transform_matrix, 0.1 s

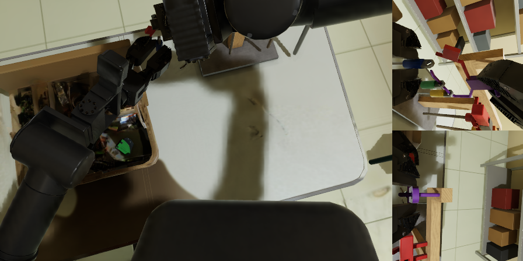R 513 -24 265, 60 -3 -80, 3 -100 6, 26. L 517 31 153, 70 -64 -33, -70 -71 -10, 15. Camera 156 24 780, 23 -5 -97, -23 -97 0
right matrix: 0.801 0.030 0.598 0.513 0.062 -0.998 -0.033 -0.024 0.596 0.064 -0.801 0.265; gripper: 0.026
left matrix: 0.173 -0.697 0.696 0.517 -0.304 -0.710 -0.636 0.031 0.937 -0.101 -0.334 0.153; gripper: 0.015

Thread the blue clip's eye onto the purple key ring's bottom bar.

right matrix: 0.802 0.031 0.596 0.513 0.066 -0.997 -0.037 -0.024 0.593 0.069 -0.802 0.264; gripper: 0.000
left matrix: 0.172 -0.696 0.697 0.517 -0.308 -0.710 -0.633 0.028 0.936 -0.105 -0.337 0.151; gripper: 0.000
